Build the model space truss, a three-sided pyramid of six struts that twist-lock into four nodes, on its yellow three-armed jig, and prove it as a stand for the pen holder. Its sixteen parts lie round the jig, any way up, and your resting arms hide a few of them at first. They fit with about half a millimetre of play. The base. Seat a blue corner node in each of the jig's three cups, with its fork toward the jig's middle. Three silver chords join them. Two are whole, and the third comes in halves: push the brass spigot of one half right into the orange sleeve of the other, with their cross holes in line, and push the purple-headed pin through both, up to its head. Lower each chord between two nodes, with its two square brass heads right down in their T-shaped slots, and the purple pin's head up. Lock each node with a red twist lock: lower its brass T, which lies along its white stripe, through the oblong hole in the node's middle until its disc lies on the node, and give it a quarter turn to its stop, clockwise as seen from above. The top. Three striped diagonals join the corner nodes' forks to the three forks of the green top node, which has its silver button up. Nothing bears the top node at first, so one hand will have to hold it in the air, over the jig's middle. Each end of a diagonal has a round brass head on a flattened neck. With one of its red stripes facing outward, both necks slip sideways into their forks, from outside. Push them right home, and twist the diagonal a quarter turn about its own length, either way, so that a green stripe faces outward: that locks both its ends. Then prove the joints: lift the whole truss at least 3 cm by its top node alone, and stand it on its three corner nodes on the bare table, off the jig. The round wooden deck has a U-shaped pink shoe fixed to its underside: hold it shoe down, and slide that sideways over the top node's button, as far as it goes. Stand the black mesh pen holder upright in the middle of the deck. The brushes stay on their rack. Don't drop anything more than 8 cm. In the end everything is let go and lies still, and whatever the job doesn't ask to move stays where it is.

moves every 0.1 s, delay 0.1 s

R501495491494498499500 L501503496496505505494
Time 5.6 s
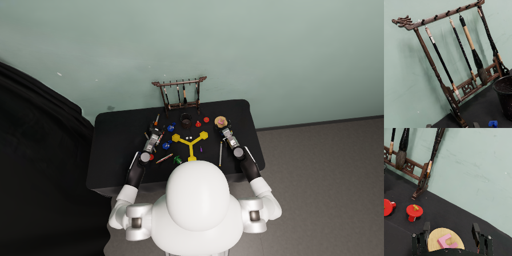C564 R550791401463510592586465538070e602764266 L440786396528508596588539471069e404761256

R502491482489496499500 L502506491492510509494
R503485478489495498500 L500503490492511511500
R502487477488495498500 L502504490492512511500
R503486477488495498500 L502504490491512511500
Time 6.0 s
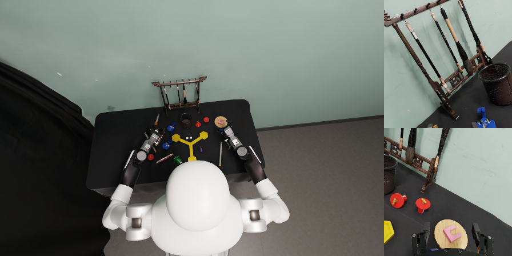C564 R551787394459525588583470548070e609760263 L441788392539523589577545454065e399757257

R503487478488495498500 L500503490491511511500
R503489478488495498500 L501502490492512511500
R503490478488495498500 L501504490492512511500
R503492478488495498500 L501504491492511511500
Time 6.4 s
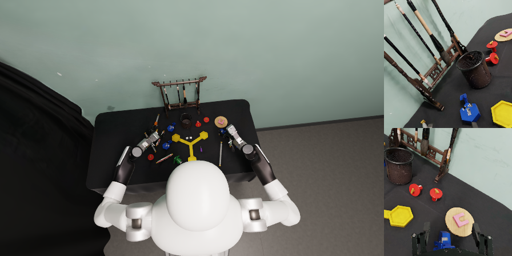C564 R553783383453544576578480560070e617751261 L442791386550544575558547433065e392749261

R503493478488495498500 L501504491492512511500
R503496478488495498500 L501503491492512511500
R503497479488495498500 L498504492492511511500
R503498479488495498500 L499503492492511511500
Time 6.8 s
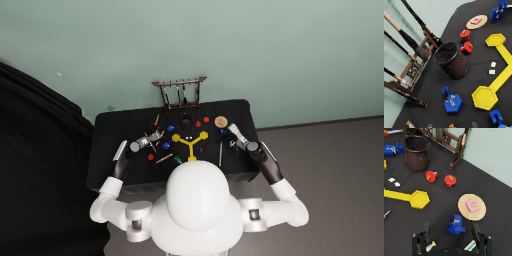C564 R554783375450557565573489567070e622744261 L444793382554559560539545420065e390744265

R503497480488495498500 L499504492491511511500
R503497480488495498500 L500503492491511511500
R503497480489495498500 L501503492492511510500
R501498488494497499500 L502504492492511510500
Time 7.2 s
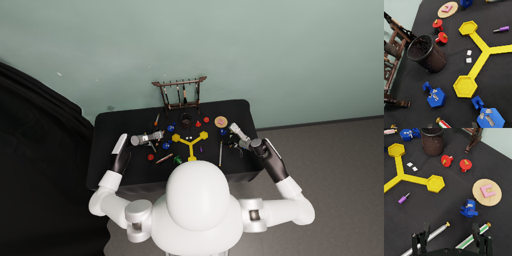C564 R555782366448570549568500573070e625738263 L444796376552576539516536408065e391740274

R500499497 L502505492492512511500
L503503492492512510500
L502503492492511510500
L502504492492511511500
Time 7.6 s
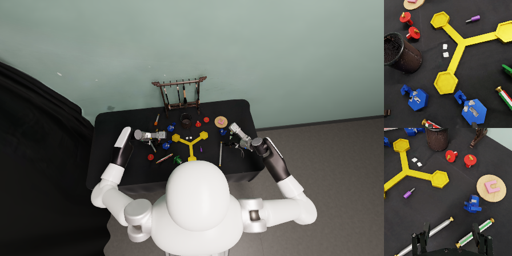C564 R555782365448570548568500574070e626737263 L444799372545586522497526403065e393737282

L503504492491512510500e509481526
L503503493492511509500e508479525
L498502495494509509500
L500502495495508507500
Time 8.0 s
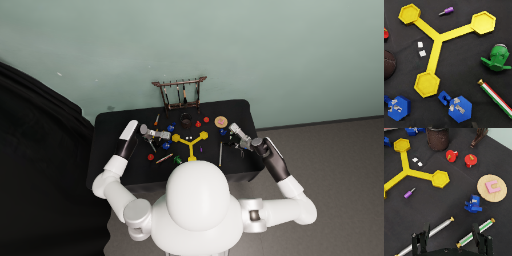C564 R555782365447570548567500574070e626737263 L445801368535593504479512403065e397731290

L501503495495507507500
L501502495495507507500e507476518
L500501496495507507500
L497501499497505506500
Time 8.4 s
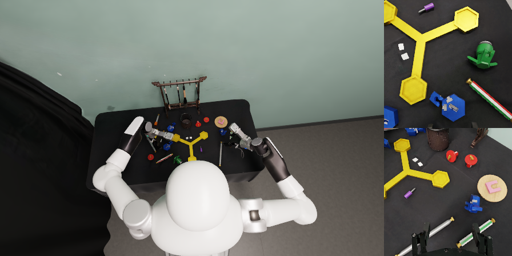C564 R555782365447570548567500574070e626737263 L446802365527596493468502405065e399725296

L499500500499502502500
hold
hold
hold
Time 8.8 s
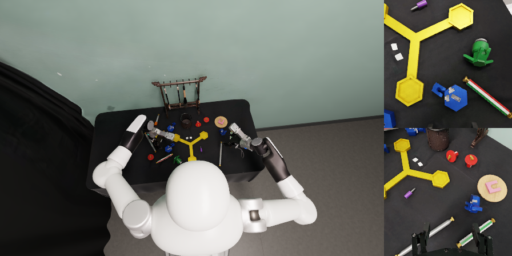C564 R555782365447570548567500574070e626737263 L446803365525596492467501406065e401723298

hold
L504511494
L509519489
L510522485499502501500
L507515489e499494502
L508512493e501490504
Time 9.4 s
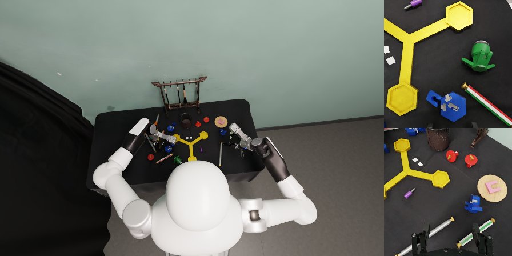C564 R555782365447570548567500574070e626737263 L450810361525596491466500406065e401724298

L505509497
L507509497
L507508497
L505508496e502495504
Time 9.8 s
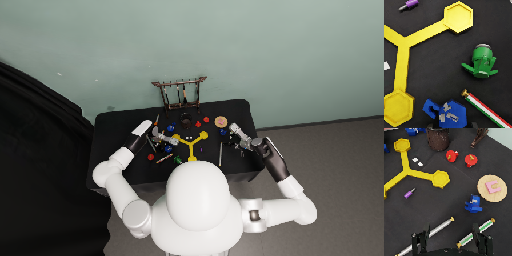C564 R555782365447570548567500574070e626737263 L452812361524597491466500406065e401722299

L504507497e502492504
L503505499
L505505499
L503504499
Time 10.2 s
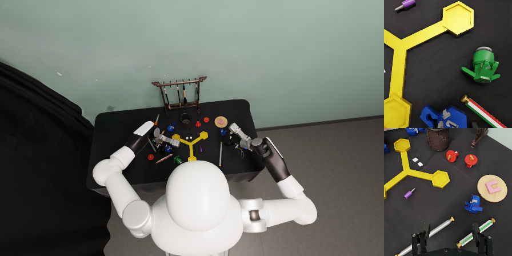C564 R555782365447570548567500574070e626737263 L453815360524597491466500406065e402721300

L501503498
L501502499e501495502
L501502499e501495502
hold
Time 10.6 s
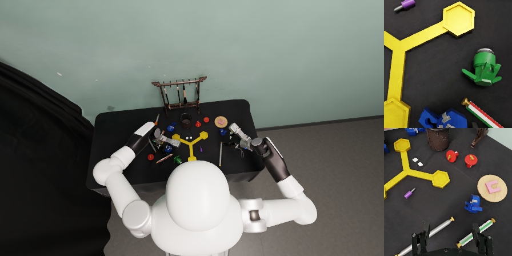C564 R555782365447570548567500574070e626737263 L453816360524597491466500406065e403721301

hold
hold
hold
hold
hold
